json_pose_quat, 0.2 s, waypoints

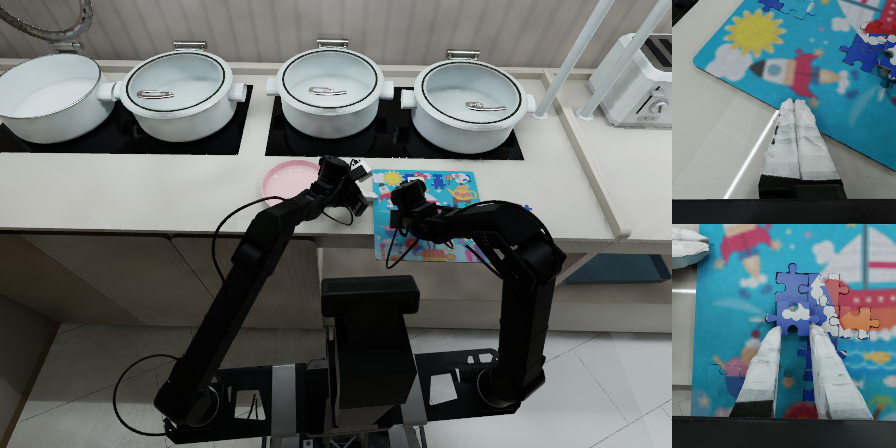R 412 -178 26, 67 -4 -74, -7 -100 -1, 24. L 489 -102 14, 36 -79 -50, -91 -41 -1, 0. Camera -113 44 809, 54 -4 -84, -6 -100 0
{"right": {"position": [0.412, -0.178, 0.026], "rotation": [0.010, 0.933, -0.034, 0.359], "gripper": 0.024}, "left": {"position": [0.489, -0.102, 0.014], "rotation": [0.269, 0.726, -0.473, 0.420], "gripper": 0.000}}

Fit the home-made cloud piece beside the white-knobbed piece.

{"right": {"position": [0.412, -0.177, 0.021], "rotation": [0.011, 0.932, -0.038, 0.360], "gripper": 0.019}, "left": {"position": [0.490, -0.101, 0.010], "rotation": [0.266, 0.731, -0.471, 0.416]}}
